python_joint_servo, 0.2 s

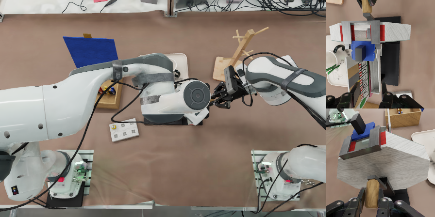R joints 0 -22 36 -157 79 129 -109, 281 -181 204, -12 67 -73, 98 -1 -18, 23. L joints -70 6 -2 -110 20 115 8, 241 -8 292, 31 10 -94, -95 2 -31, 37. Camera -43 27 1046, 32 1 -95, 0 -100 -1
right.servo_j([0.004, -0.379, 0.624, -2.744, 1.373, 2.252, -1.902])
right.gripper.move(0.023)
left.servo_j([-1.225, 0.113, -0.043, -1.921, 0.352, 2.006, 0.142])
left.gripper.move(0.037)

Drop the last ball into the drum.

right.servo_j([0.007, -0.396, 0.621, -2.750, 1.370, 2.245, -1.890])
right.gripper.move(0.000)
left.servo_j([-1.232, -0.007, -0.041, -2.119, 0.450, 2.075, 0.060])
left.gripper.move(0.038)
